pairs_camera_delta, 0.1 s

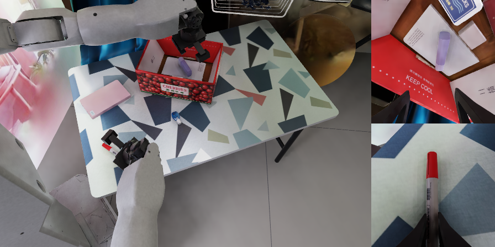R -213 114 929, -49 15 86, 54 -72 43, 14. L 9 -284 1016, -3 22 98, -85 51 -14, 57. Camera 869, 0 -52 -86

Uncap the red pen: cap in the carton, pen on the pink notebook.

R: position x=+2 y=-4 z=-7 rotation rx=+0.0 ry=+0.0 rz=+0.1 grip=-14 | L: position x=+1 y=+2 z=-1 rotation rx=+0.3 ry=+0.2 rz=-0.2 grip=+1
